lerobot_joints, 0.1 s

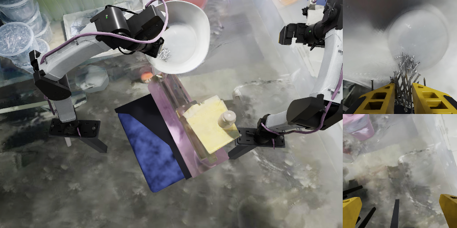R joints -13 78 97 -83 -6 -11, 279 -449 304, 45 -1 -89, -2 -100 0, 94. L joints -67 105 126 -82 -24 -37, 222 54 324, 55 -24 -80, -40 -92 0, 20. Camera -262 -20 969, 34 1 -94, 5 -100 1
{"right_j1.pos": -13.3, "right_j2.pos": 78.2, "right_j3.pos": 97.4, "right_j4.pos": -82.8, "right_j5.pos": -5.8, "right_j6.pos": -11.0, "right_grip.pos": 100, "left_j1.pos": -66.5, "left_j2.pos": 105.4, "left_j3.pos": 126.4, "left_j4.pos": -82.0, "left_j5.pos": -24.3, "left_j6.pos": -37.1, "left_grip.pos": 21}

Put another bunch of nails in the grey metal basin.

{"right_j1.pos": -13.3, "right_j2.pos": 78.2, "right_j3.pos": 97.4, "right_j4.pos": -82.8, "right_j5.pos": -5.8, "right_j6.pos": -11.0, "right_grip.pos": 100, "left_j1.pos": -67.8, "left_j2.pos": 112.0, "left_j3.pos": 133.6, "left_j4.pos": -83.3, "left_j5.pos": -22.7, "left_j6.pos": -35.8, "left_grip.pos": 0}
